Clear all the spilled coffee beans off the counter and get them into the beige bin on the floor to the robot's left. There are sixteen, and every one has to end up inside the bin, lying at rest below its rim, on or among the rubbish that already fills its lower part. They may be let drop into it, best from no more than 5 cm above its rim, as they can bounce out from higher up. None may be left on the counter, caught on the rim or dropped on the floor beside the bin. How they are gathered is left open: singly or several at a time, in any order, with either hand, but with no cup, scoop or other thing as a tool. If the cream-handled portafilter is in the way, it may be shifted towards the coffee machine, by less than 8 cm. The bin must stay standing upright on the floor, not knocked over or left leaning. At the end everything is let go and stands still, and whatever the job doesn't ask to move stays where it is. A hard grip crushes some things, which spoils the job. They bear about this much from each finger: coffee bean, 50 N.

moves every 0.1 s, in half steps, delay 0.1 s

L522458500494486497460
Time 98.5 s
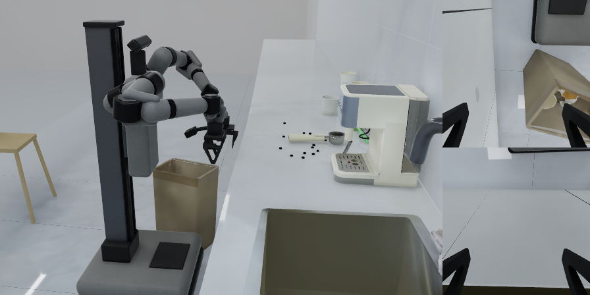C520 R493644630500600498514502599089e428582578 L500667723497600501400497509089e455578782

L542416496487472493460
L560390500487464487460
L552394499487464489468
L548398499487464489484e491450493
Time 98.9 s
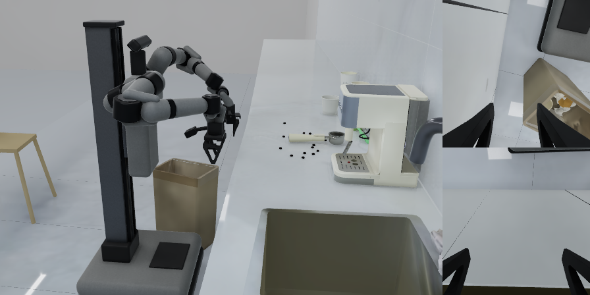C520 R493644630500600498514502599089e428582578 L509651723502600493401501488035e454574783

L550396499487466489494e495448488
L559390502487464487500
L562386496486466485500
L532436495491480495500
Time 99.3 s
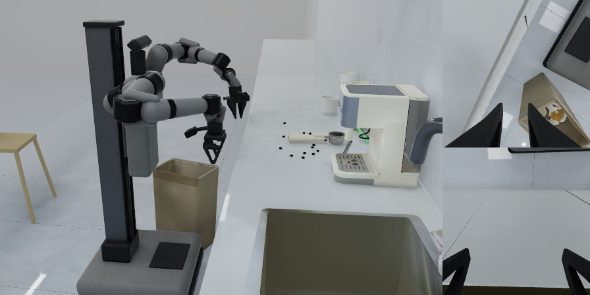C520 R493644630500600498514502599089e428582578 L520630724513598486408507463024e453566781

L509482493496494498500
L495504492
L495506494e500494496
L495504494
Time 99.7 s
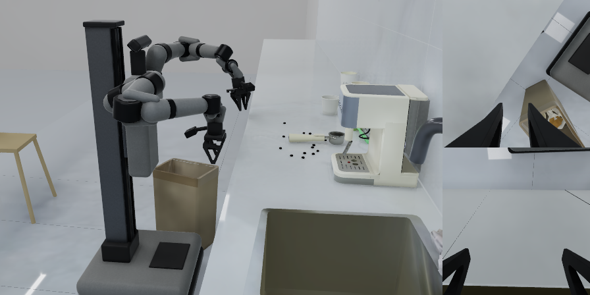C520 R493644630500600498514502599089e428582578 L523624724517597485410509457024e453564781

L497502494
L505492493
L499500494
L500500496
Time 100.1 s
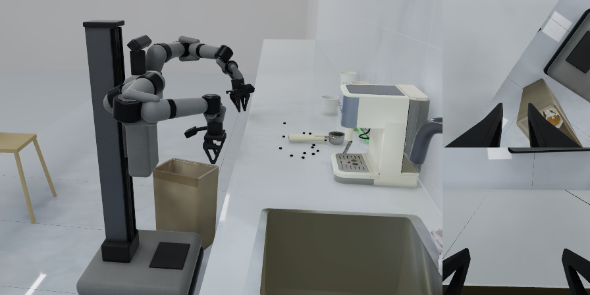C520 R493644630500600498514502599089e428582578 L522625724515598485410507456024e453564780

hold
hold
hold
hold
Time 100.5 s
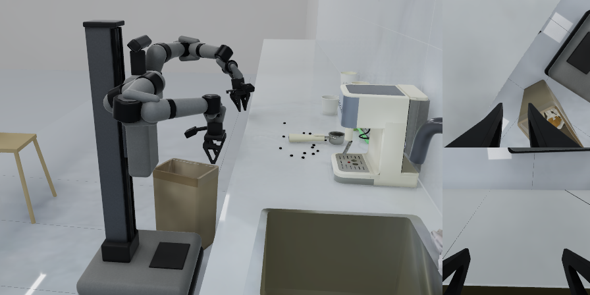C520 R493644630500600498514502599089e428582578 L523624724516597484410508457024e453564780

hold
L514502497498498498500e508504499
L549504491489494493500e522520496
L593504484478484486500e540538494
L627508485470474479500e553558490
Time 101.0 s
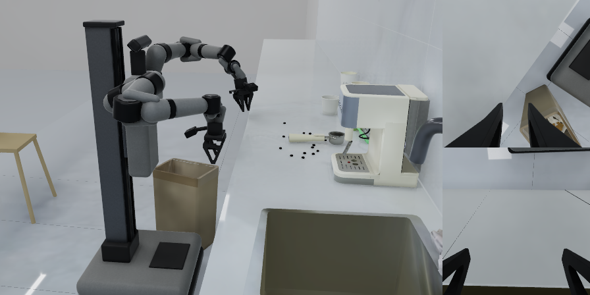C520 R493644630500600498514502599089e428582578 L529624723521596480412510454024e456566780

L640520489464464480500e557574486
L637526500460458484500e555580484
L622532513463456488500e546578483
L593534520471460493500e533566485
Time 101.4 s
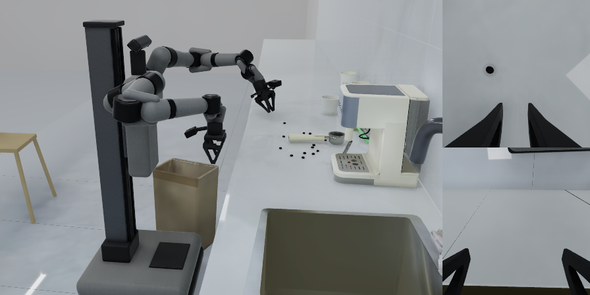C520 R493644630500600498514502599089e428582578 L557625722542584466428508431024e466578777

L552530517482474498500e519544490
L519514504492490501500e508520495
L504504500
hold
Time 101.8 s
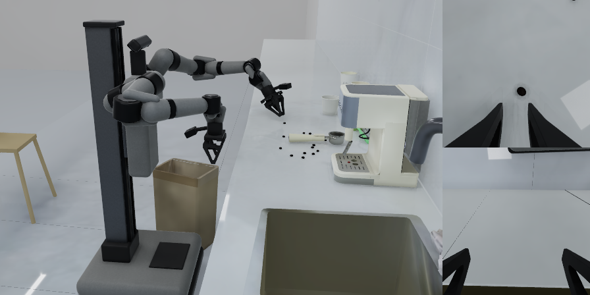C520 R493644630500600498514502599089e428582578 L567630725549580464440501420024e470586775

hold
L500498504
L500498504
hold
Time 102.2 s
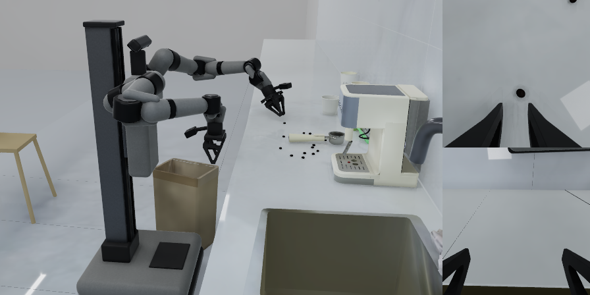C520 R493644630500600498514502599089e428582578 L567629724549579464440501420024e470586775

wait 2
L502504500
L502508498
L503510494
L503510492
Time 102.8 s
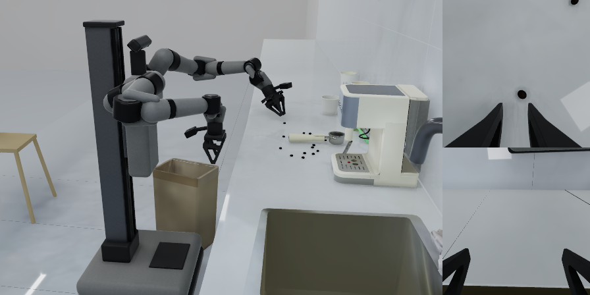C520 R493644630500600498514502599089e428582578 L568629724549579464440501420024e470586775

L503512492
L503512494
L503514494
L503514494
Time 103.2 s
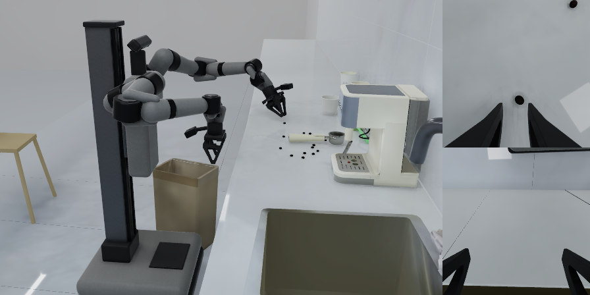C520 R493644630500600498514502599089e428582578 L568630723549579463440500420024e471587774

L503514494
L503514492
L503516492
L503516492
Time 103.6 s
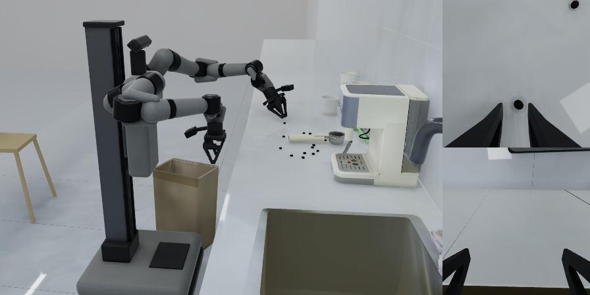C520 R493644630500600498514502599089e428582578 L569631722549579464440501420024e472588773

L503516494
L503516494
L503514492
L501514492
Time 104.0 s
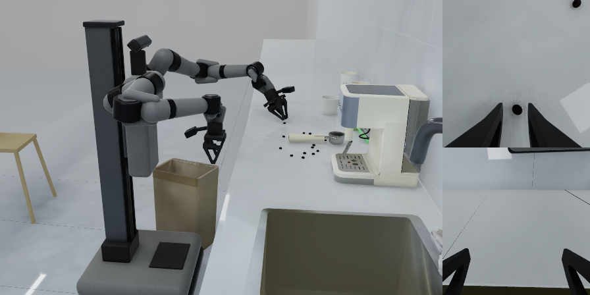C520 R493644630500600498514502599089e428582578 L570633721549579464440500420024e473589772

L502514496
L500516498
L500516498
L500514498
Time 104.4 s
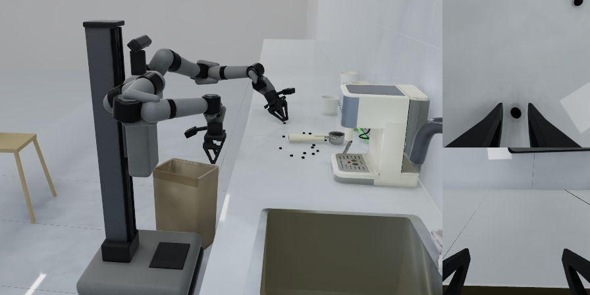C520 R493644630500600498514502599089e428582578 L570634720549579464440500420024e473590772

L500514498
L500512498
L500514498
L500514498
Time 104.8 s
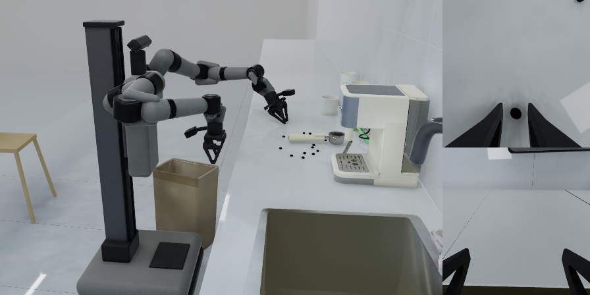C520 R493644630500600498514502599089e428582578 L570636720549579464440500420024e473591772

L500514496
L500516496
L500516498
L500516498
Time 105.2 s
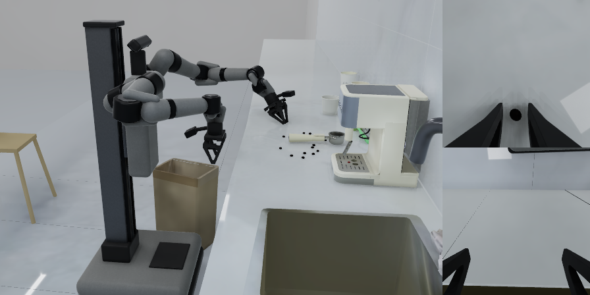C520 R493644630500600498514502599089e428582578 L570637720549579464440501420024e473591772

L498518498
L498522498
L496524498
L500500500500500500500
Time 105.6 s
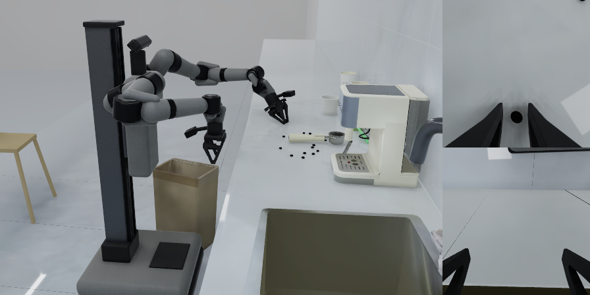C520 R493644630500600498514502599089e428582578 L571637720550579464440501420024e473592772

hold
hold
hold
L500502500500500500483
L502502500500500500483
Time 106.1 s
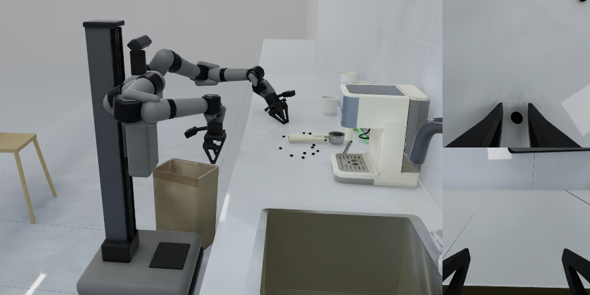C520 R493644630500600498514502599089e428582578 L571637720550578464440501420020e473592772

L502502500500500500491
hold
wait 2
L490470499
L482438502
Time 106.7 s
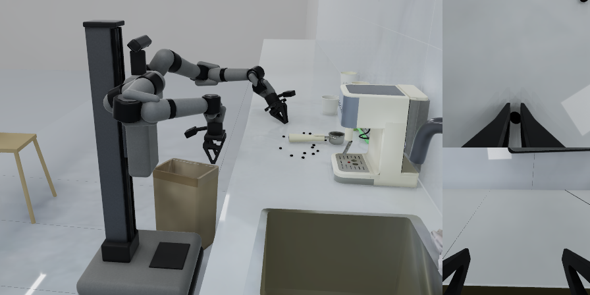C520 R493644630500600498514502599089e428582578 L571637720550579464440501420009e473591772

L448418505
L429400509501500494500
L447440512
L481486514
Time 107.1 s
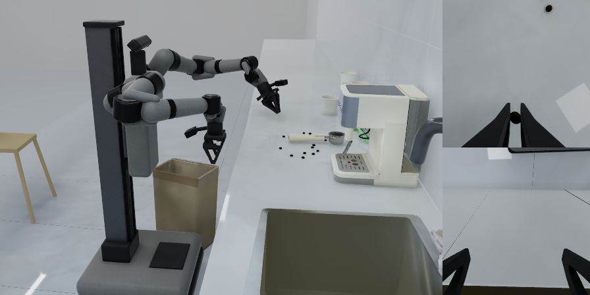C520 R493644630500600498514502599089e428582578 L561623719550578462440500420009e468585777

L501500506
L498504504
L498502502
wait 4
L486504503504504504500e496492502
L445514512517512512500e479468510
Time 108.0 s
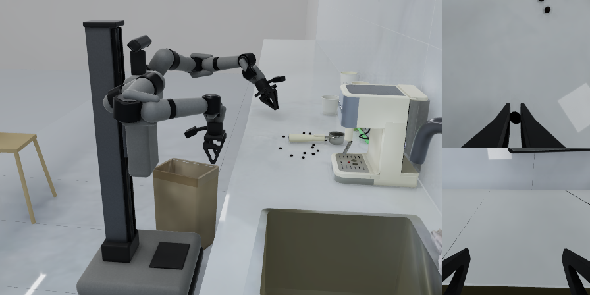C520 R493644630500600498514502599089e428582578 L560622721550578464440501420009e466582778

L384526526531522525500e456436519
L338524549538524536500e430412523
L309516578541518542500e408402522
L292514590537510548500e395408517
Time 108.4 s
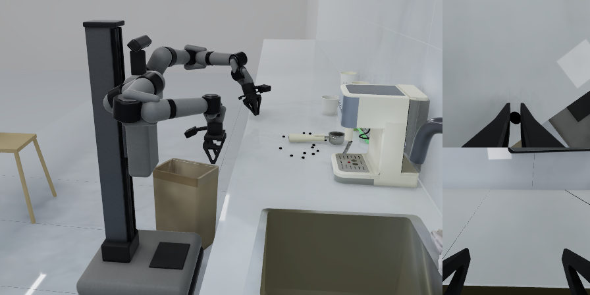C520 R493644630500600498514502599089e428582578 L534630727526594476429502429009e457572781

L301504581529504545500e395422511
L337496561520498536500e408444504
L397490535510496521500e438466500
L459490514503498508500e470486501
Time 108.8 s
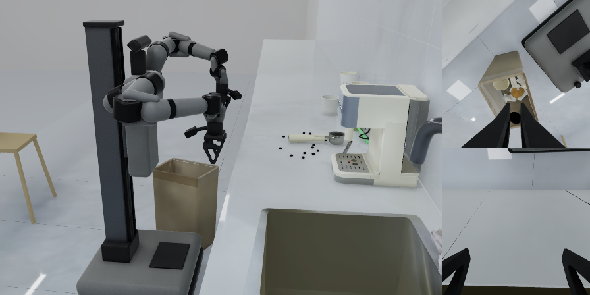C520 R493644630500600498514502599089e428582578 L497633742496600494428493431009e440559783

L490494499
L498496496
L498498496
L500498496
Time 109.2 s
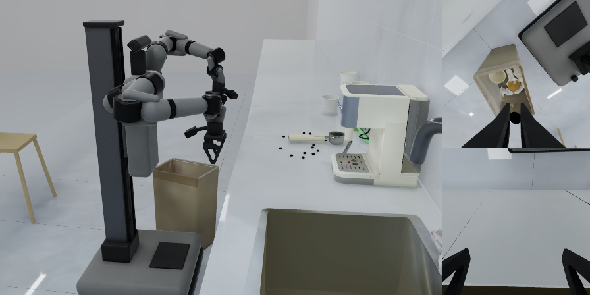C520 R493644630500600498514502599089e428582578 L494632743494600495429493430009e437558783

L498498496
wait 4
L507522509502498502500e510508501
L516584535507494505500e530530503
L518670575517492510500e557562506
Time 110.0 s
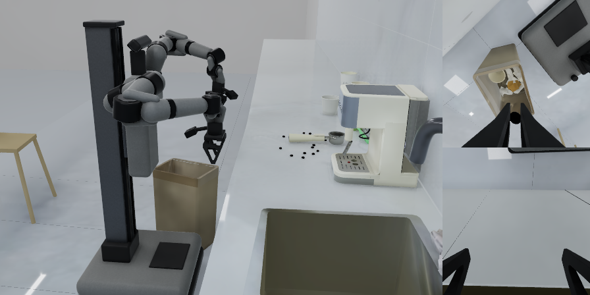C520 R493644630500600498514502599089e428582578 L495634744494600496429493430009e438560784

L481750607530496519500e571598505
L424788621539508524500e570620501
L433680567522510516500e540580500
L404664562522516516500e528582497
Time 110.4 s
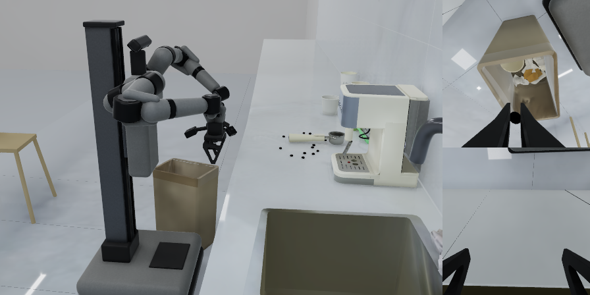C520 R493644630500600498514502599089e428582578 L488680765482597516429499429009e449576784

L393668578527530511500e523592492
L342684583528534521500e519608490
L369616538514524521500e507576491
L467542511504512504500e506530495
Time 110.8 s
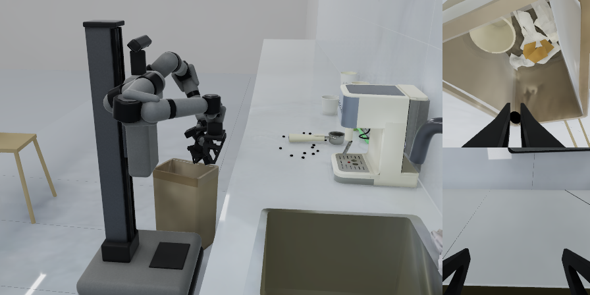C520 R493644630500600498514502599089e428582578 L462710779475590535418499443009e453592783

L520506502501506494500
L512500503
L508500503
L508500503
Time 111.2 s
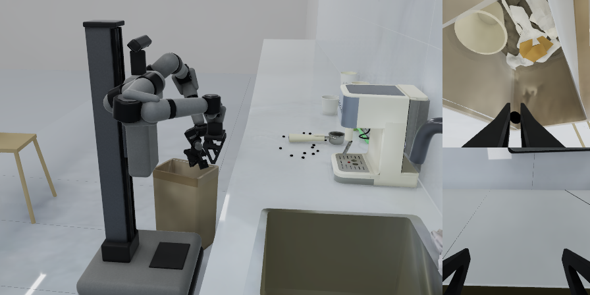C520 R493644630500600498514502599089e428582578 L461713779476590537416500446009e453595783

L508500503
L506500503
L504502502
hold
hold
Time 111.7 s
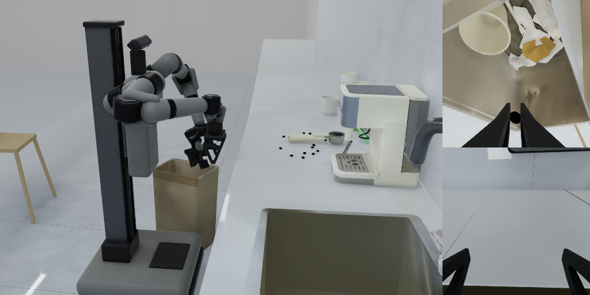C520 R493644630500600498514502599089e428582578 L462713779477590537416501446009e453595783

hold
hold
L500460500500500500515
L500420500500500500515
L524402477493496495512
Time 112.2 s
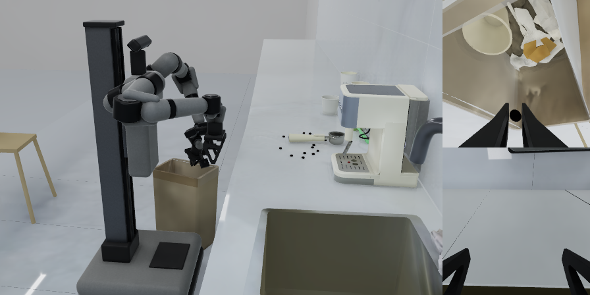C520 R493644630500600498514502599089e428582578 L463709778478590537415501447017e453592783

L546410457485494490500
L554416438481496488500
L555418434479496488500
L556418438478496486500
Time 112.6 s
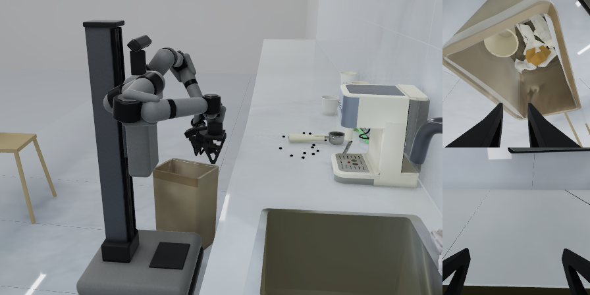C520 R493644630500600498514502599089e428582578 L471693770485595528416502446023e448578784

L556416438480496486500
L555418434481496488500
L557418432479496488500
L554418436479496488500
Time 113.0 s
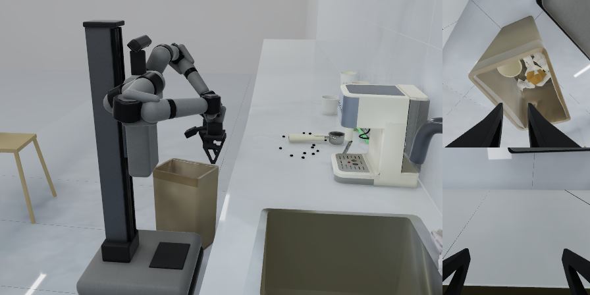C520 R493644630500600498514502599089e428582578 L484677757494599514418503443023e444570784

L552418436479496488500
L551418434479498488500
L551418432479498488500
L553420430478498486500
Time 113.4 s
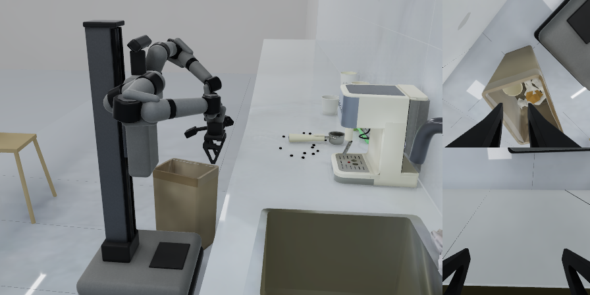C520 R493644630500600498514502599089e428582578 L495661745503600500420503440023e442564783

L555420430478498486500
L553420428478498486500
L555420430478498486500
L557420434480498486500
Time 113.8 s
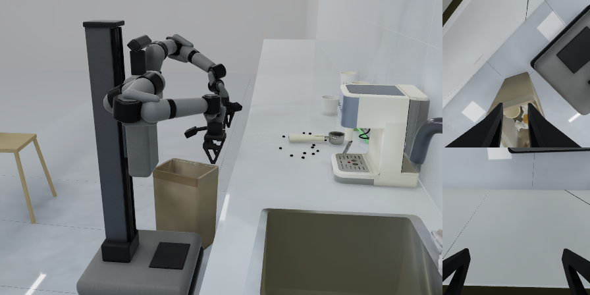C520 R493644630500600498514502599089e428582578 L506645732513598486421501438023e443561782

L560420435480498486500
L557420432478498486500
L557420434478498486500e524484481
L532452458489500493500e514486484
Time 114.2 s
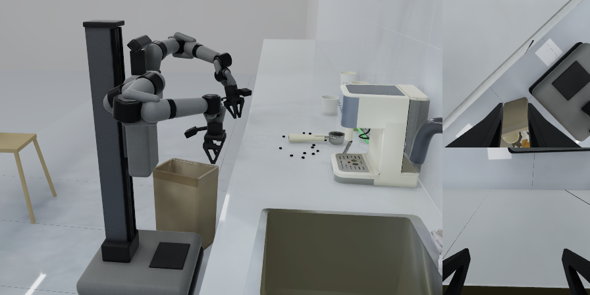C520 R493644630500600498514502599089e428582578 L519630719523593472423500436023e447559780

L510480483
L492504497
L494506501
L494504501
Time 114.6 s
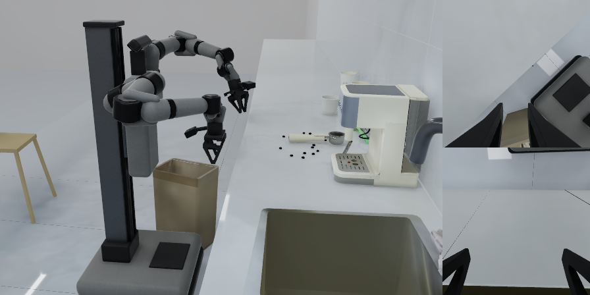C520 R493644630500600498514502599089e428582578 L523624715527591470422502437023e449557778

L496504500
L496504500
L496502502
L498502500
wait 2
L511502493498502498500e510504499
L543506473497504492500e539518490
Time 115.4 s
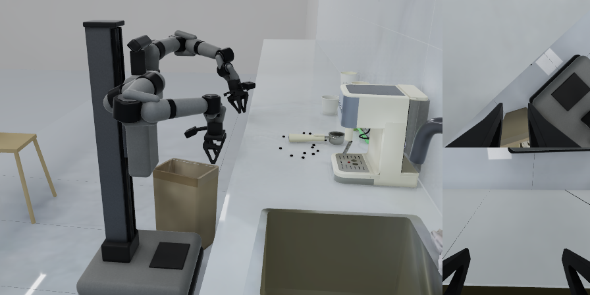C520 R493644630500600498514502599089e428582578 L522624715526592469423501437023e450558778

L584512441495506486500e576540476
L619514403488508479500e606562461
L628522374482508478500e615582446
L620528359476506480500e612596432
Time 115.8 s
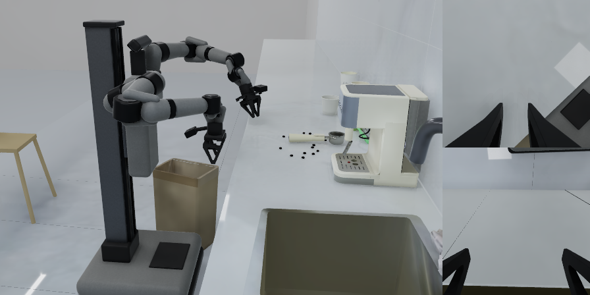C520 R493644630500600498514502599089e428582578 L540627704534587465421505438023e463566772

L603526354472502485500e597600424
L583524367473498489500e574594424
L561520395477496492500e553578434
L537512432485498495500e530550457
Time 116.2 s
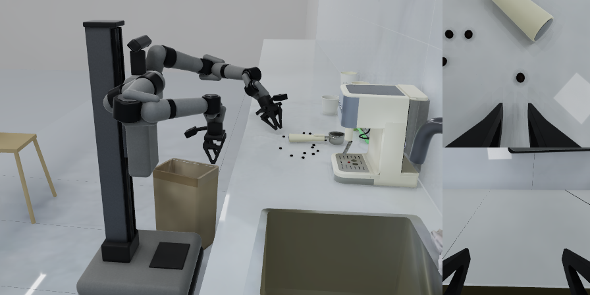C520 R493644630500600498514502599089e428582578 L559632679541577451422502438023e480583760

L517500468494500497500e512520481
L509492493
L508488499
L508490501
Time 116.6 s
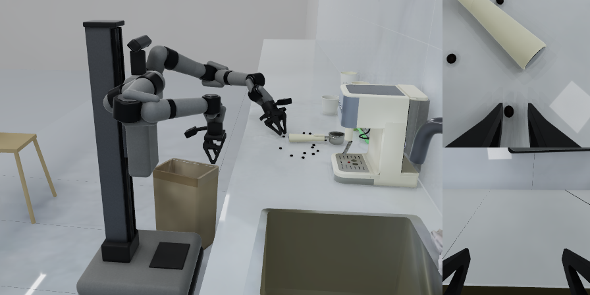C520 R493644630500600498514502599089e428582578 L561634673541575448422500438023e484589755

L508490501
L506492499
L504494500
hold
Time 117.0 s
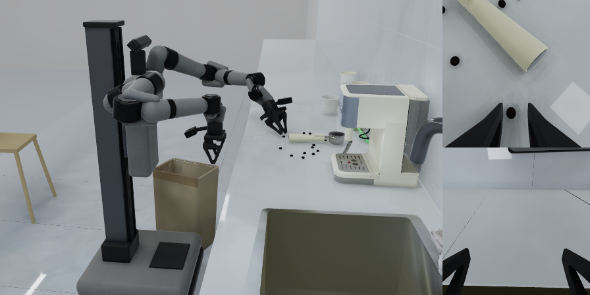C520 R493644630500600498514502599089e428582578 L562633673542574448422501437023e484589755

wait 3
L502508502
L506516503
L504522504
L496526500
L494522497
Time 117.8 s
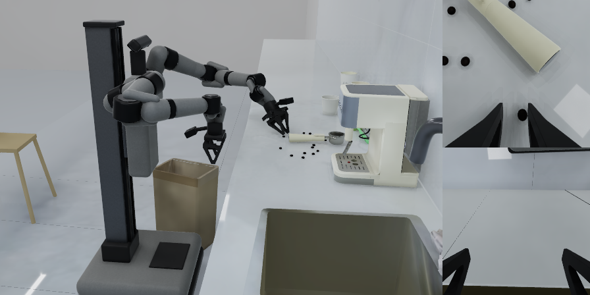C520 R493644630500600498514502599089e428582578 L565634674545573449423502436023e484589755

L494522497
L494516497498500502483
L494512497498500504483
L494508497500502502491
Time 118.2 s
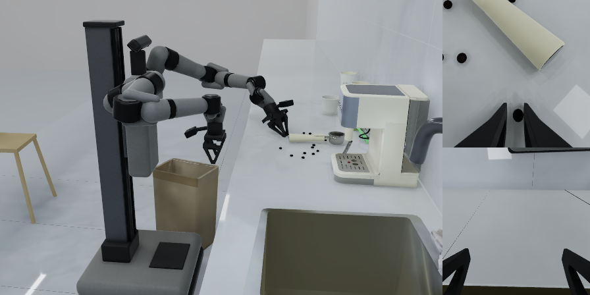C520 R493644630500600498514502599089e428582578 L565637674545573448423502436012e484590755

L494508497
L494508497
L494508497
L486474501
L481442506
L457420531
